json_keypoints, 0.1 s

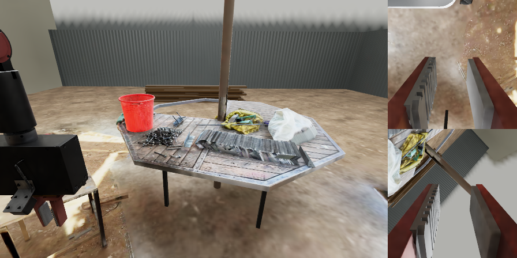R 546 -535 302, 85 51 -13, -27 63 73, 20. L 351 257 170, 0 -1 -100, 0 100 -1, 20. Base. Head 0 23. Camera 95 0 451, 93 0 -37, 0 -100 1
{"right": {"points": [443.8, -595.9, 317.3, 551.5, -547.7, 287.7, 540.9, -522.6, 316.6]}, "left": {"points": [350.4, 258.6, 290.1, 350.6, 276.9, 169.9, 350.5, 237.3, 170.4]}, "base": [0.0, 0.0, 0.000], "head": [0.000, 0.395]}

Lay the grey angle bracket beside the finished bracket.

{"right": {"points": [442.0, -542.5, 320.8, 536.1, -487.9, 266.7, 524.9, -459.5, 289.3]}, "left": {"points": [350.4, 258.5, 290.2, 350.7, 276.8, 169.9, 350.6, 237.2, 170.4]}, "base": [0.0, 0.0, 0.001]}
